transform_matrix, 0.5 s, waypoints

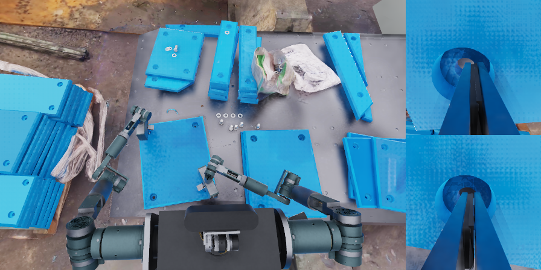R 242 8 49, -4 3 -100, 92 39 -3, 0. L 569 349 38, -3 -1 -100, -100 -5 3, 0. Camera 27 42 1396, 36 -2 -93, -3 -100 1
right matrix: -0.384 0.922 -0.042 0.242 0.922 0.385 0.025 0.008 0.039 -0.029 -0.999 0.049; gripper: 0.000
left matrix: 0.045 -0.999 -0.029 0.569 -0.999 -0.045 -0.006 0.349 0.004 0.029 -1.000 0.038; gripper: 0.000

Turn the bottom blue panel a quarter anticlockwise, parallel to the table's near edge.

right matrix: -0.312 0.949 -0.041 0.258 0.950 0.313 0.017 -0.011 0.029 -0.034 -0.999 0.048
left matrix: 0.126 -0.991 -0.040 0.554 -0.992 -0.126 -0.007 0.357 0.002 0.041 -0.999 0.038
